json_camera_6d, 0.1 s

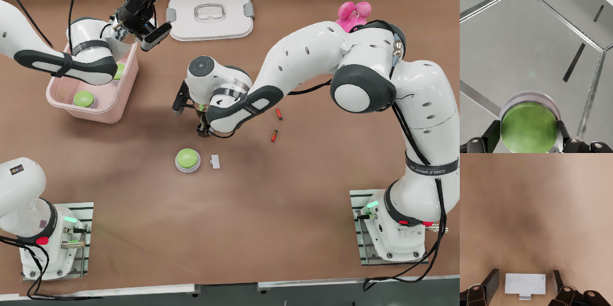R -71 -95 1325, 1 39 92, 30 -88 37, 64. L -159 -422 904, 61 -35 -71, 42 -62 66, 66. Camera 1195, -1 -39 -92
{"right": {"position": [-0.071, -0.095, 1.325], "rotation": [-0.954, -0.274, 0.122, 0.300, -0.879, 0.370], "gripper": 0.064}, "left": {"position": [-0.159, -0.422, 0.904], "rotation": [0.671, 0.702, 0.237, 0.416, -0.622, 0.664], "gripper": 0.066}}

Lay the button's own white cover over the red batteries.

{"right": {"position": [-0.071, -0.095, 1.325], "rotation": [-0.954, -0.274, 0.122, 0.300, -0.879, 0.370], "gripper": 0.064}, "left": {"position": [-0.160, -0.421, 0.903], "rotation": [0.670, 0.703, 0.239, 0.417, -0.622, 0.663], "gripper": 0.026}}
